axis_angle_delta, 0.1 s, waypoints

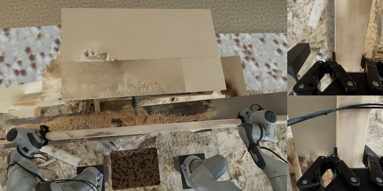R 273 -723 156, 0 1 -100, -100 3 0, 53. L 318 619 157, -1 -10 -100, 100 -4 0, 53. Camera 222 -21 1489, 23 -3 -97, -11 -99 1

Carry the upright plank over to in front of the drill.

right position: -0.4 3.3 1.2; rotation: -0.33 -0.23 0.92 1.1; gripper: 1.3
left position: 1.3 4.0 1.5; rotation: -0.07 -0.82 0.57 1.3; gripper: 1.3
